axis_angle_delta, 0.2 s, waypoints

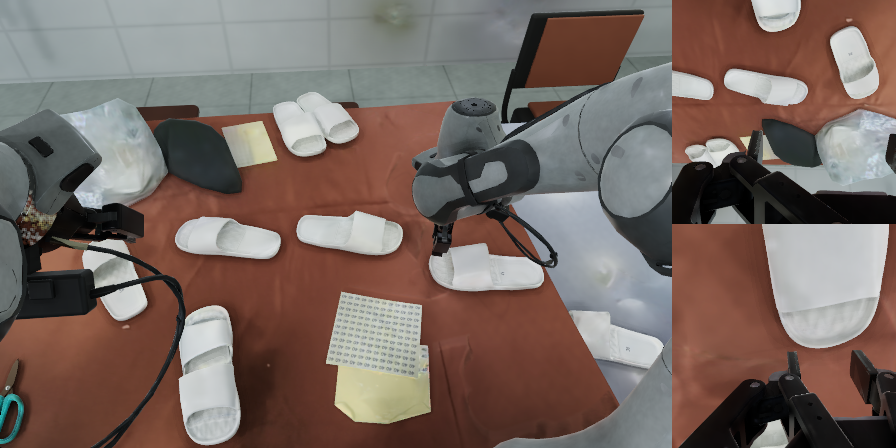R 571 -244 77, 0 0 -100, -97 26 0, 42. L 357 283 409, 49 1 -87, 0 100 1, 87. Camera -40 21 860, 66 -5 -75, -8 -100 0

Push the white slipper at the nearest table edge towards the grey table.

right position: 0.0 0.0 0.0; rotation: -0.44 0.81 -0.38 0.1; gripper: 4.2
